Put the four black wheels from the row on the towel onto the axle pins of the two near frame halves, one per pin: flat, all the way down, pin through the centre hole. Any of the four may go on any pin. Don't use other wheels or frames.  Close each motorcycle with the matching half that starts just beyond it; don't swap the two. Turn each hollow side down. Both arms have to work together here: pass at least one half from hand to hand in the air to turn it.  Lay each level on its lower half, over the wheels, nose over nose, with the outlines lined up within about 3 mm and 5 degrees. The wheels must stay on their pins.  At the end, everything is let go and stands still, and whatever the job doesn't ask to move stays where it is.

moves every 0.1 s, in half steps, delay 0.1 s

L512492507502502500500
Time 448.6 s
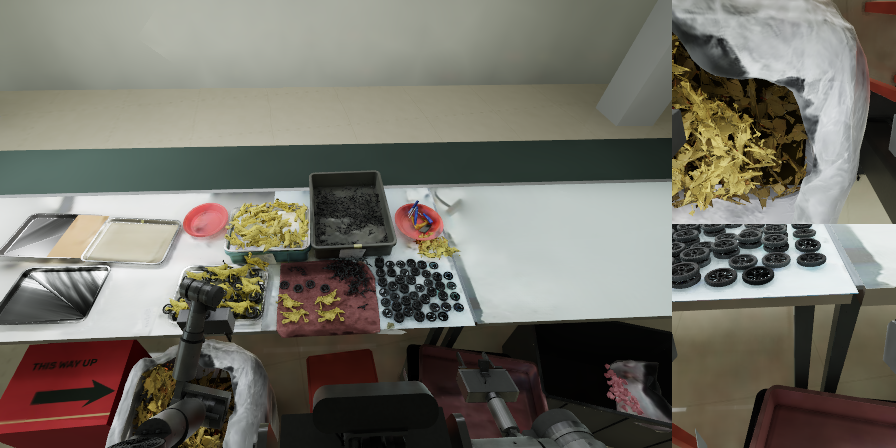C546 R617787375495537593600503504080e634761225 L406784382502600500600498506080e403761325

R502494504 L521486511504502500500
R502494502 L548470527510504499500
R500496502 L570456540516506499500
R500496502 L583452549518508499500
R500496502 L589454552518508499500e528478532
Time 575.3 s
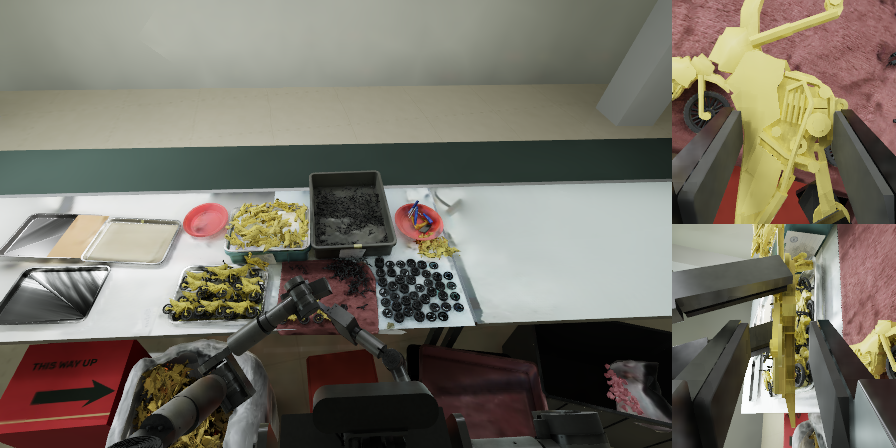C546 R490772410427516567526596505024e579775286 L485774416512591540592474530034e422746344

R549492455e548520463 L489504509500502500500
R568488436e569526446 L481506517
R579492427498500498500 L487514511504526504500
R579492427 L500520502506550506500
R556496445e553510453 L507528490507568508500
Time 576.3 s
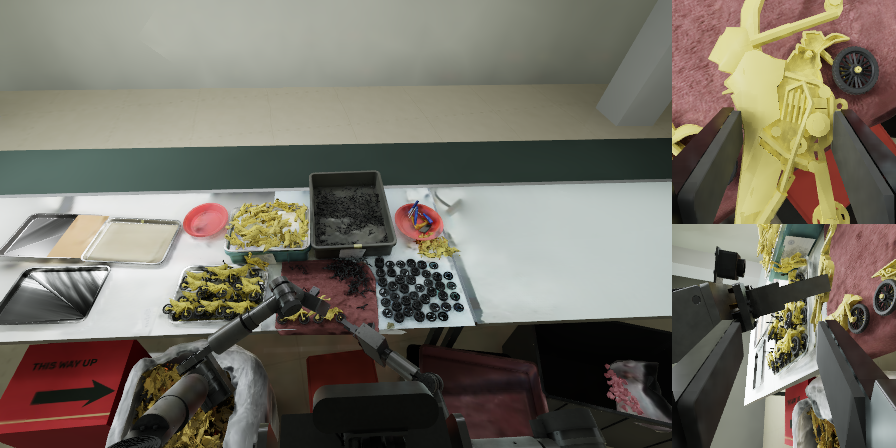C546 R512768390428517567526596504028e597780269 L490784413534590527581487442034e408744344

Re513504509 L517530483509584513500e509480517
Re515504509 L519528483509582511500e527486514
L525528486506570506500
L520524493506558506500
L509518509504532504500
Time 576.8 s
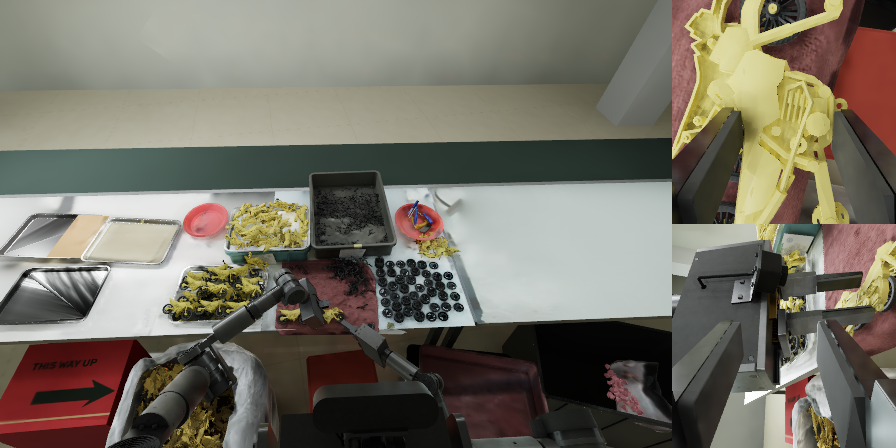C546 R512768390427517567526597503028e598780269 L495792408538592506520498402034e410739348

L505514518500510502500e534502502
L503510514e528510496
L508506504498502498500
Re511502509 L502504502
Re512502507
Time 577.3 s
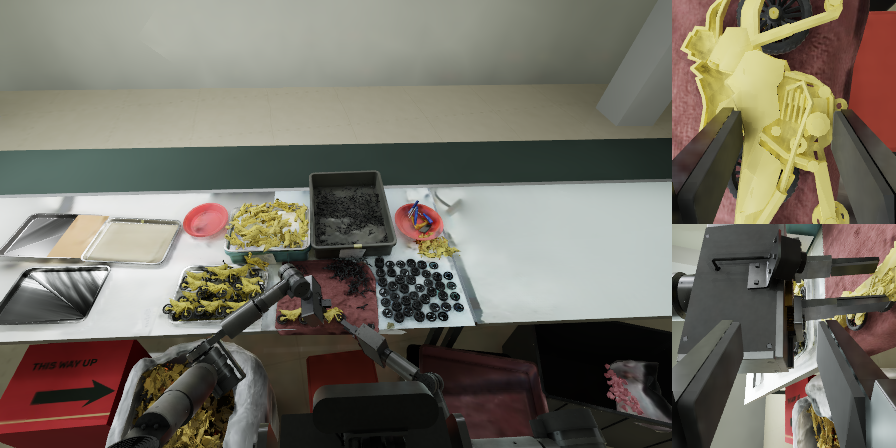C546 R511768390427517567526597503028e599780270 L496795411537593503510500400034e416738349

hold
hold
hold
L503504508
L507506516500504500500
L509510521500506500500
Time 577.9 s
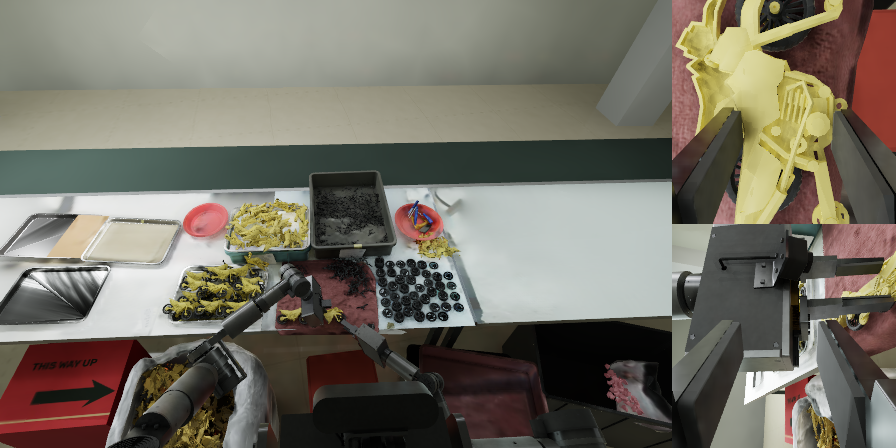C546 R512768390427517567526596503028e600780270 L496796411537593502509499400034e417737350

L508510525500506500500
L505508516
L503504510500502500500
L502502504
hold
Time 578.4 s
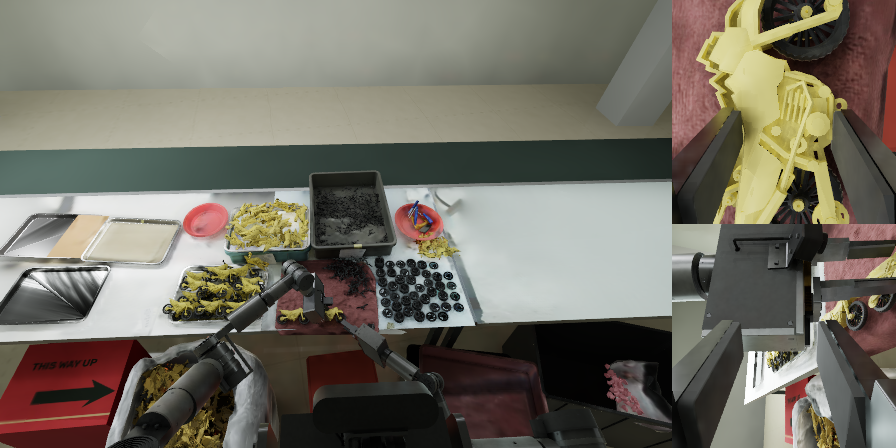C546 R512768390427517567526597503028e600780270 L497799415537593501505499400034e421734352

hold
hold
L501504508500502500500
L501508514
L501506512500502500500
L500504508
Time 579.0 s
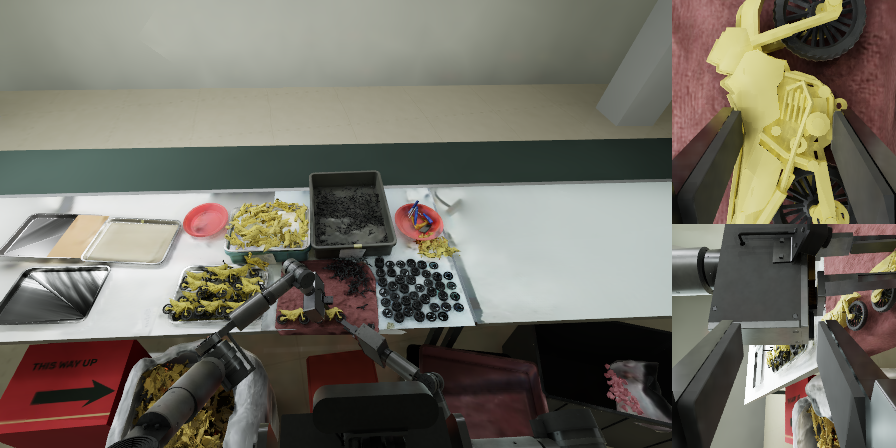C546 R512768390427517567526597503028e600780270 L498800417537593500503499400034e422733352

L500502504
hold
hold
hold
hold
L500500500500502500514
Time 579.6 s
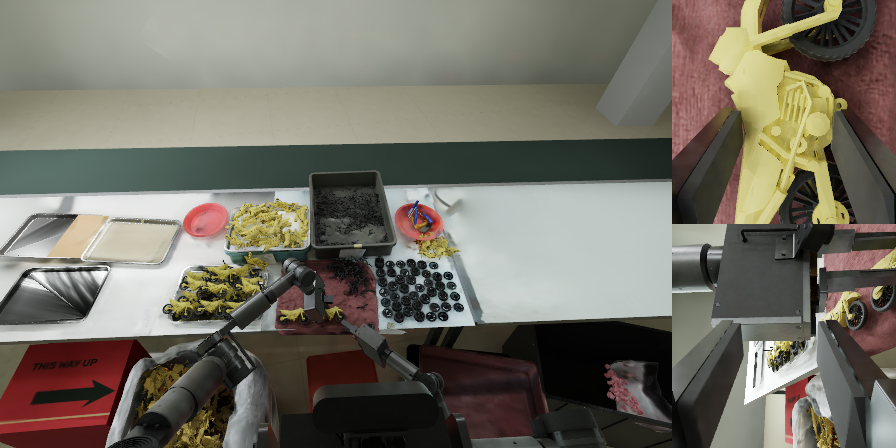C546 R512768390427517567526597503028e600780270 L498800418537593500503499400034e423732353

L500500500500502500512
hold
hold
hold
hold
L500484500500498500514
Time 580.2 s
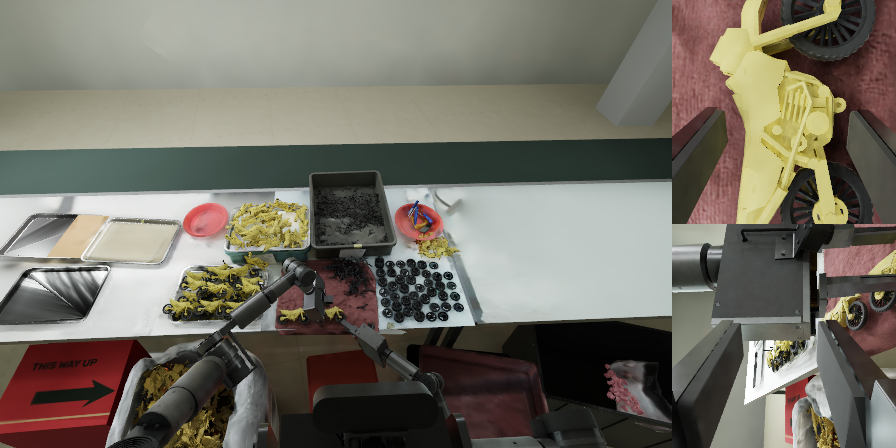C546 R512768390427517567526597503028e600780270 L498800418537593500502499400047e423732353

L500466500500498500514
L484430499502496500524
L468402498502494498520
L456390499502492496506
L450388501502490496500
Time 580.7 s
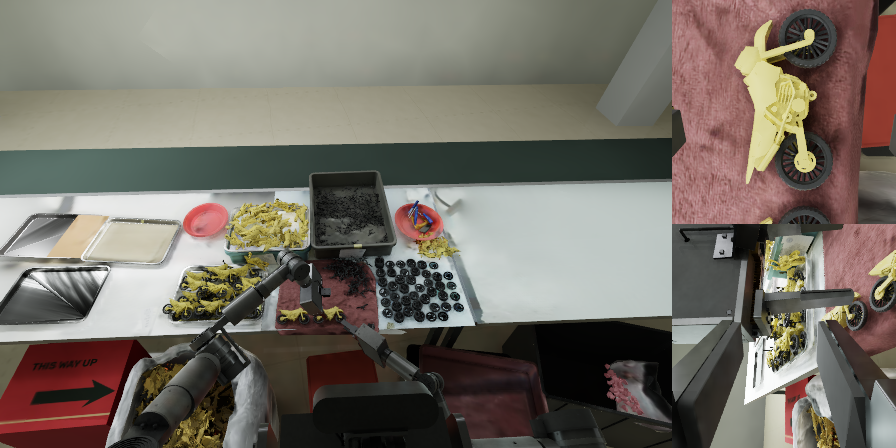C546 R512768390427517567526597503028e600780270 L495784417538592501506499400080e417729354

L450390501504490498500
L454392499504490498500
L468424500502494498500
L480454503
L490476501
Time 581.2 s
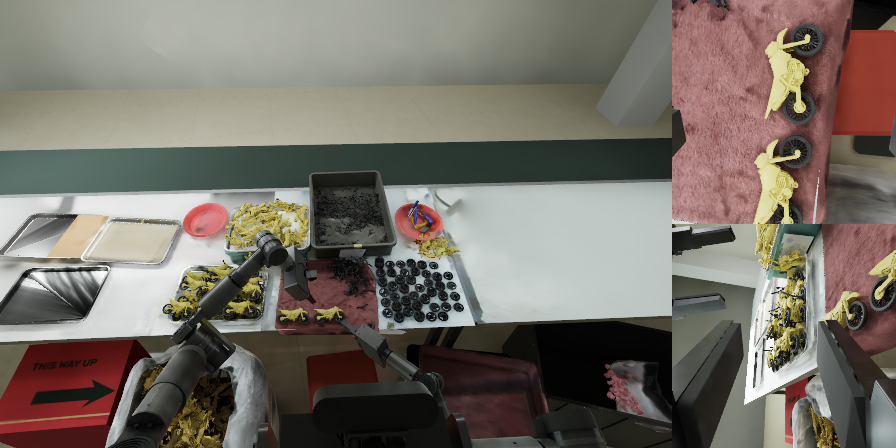C546 R512768390427517567526597503028e600780270 L485760416540592506513500401080e407722356

L494486502e502504498
L498494502e504508498
hold
hold
hold
